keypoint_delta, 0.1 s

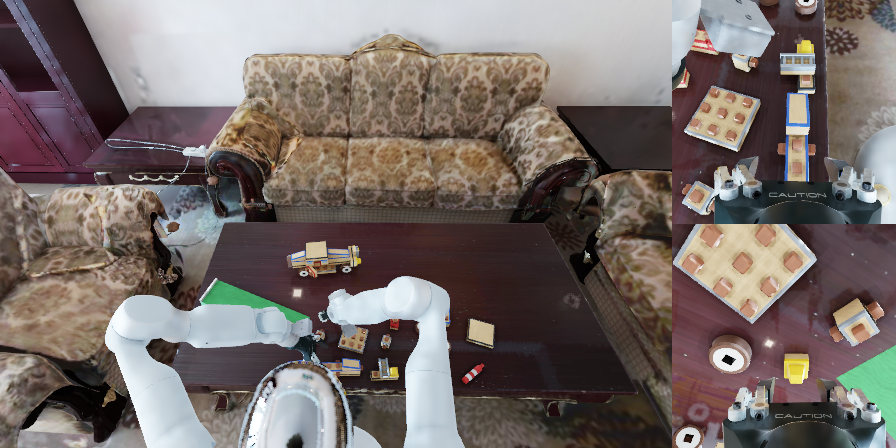R -62 1206 700, -23 86 45, -89 0 -46, 49. L -61 1158 501, 53 85 3, 3 1 -100, 74. Camera 1262, -2 71 70, 100 3 0

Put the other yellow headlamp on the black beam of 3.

R497513505502501502494500498 L500500500500500495500500504
